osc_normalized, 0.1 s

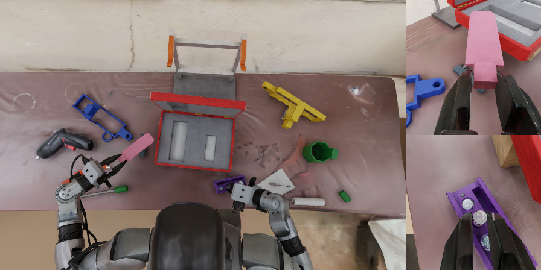R 124 -107 54, 20 69 -69, 97 -26 2, 11. L 201 246 111, 62 -70 -35, -75 -66 -1, 20. Camera 158 2 860, 17 -1 -98, 4 -100 2

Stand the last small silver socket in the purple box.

[0.002, 0.000, -0.017, 0.000, 0.000, 0.000, 1.00, 0.000, 0.000, 0.000, 0.000, 0.000, 0.000, 1.00]
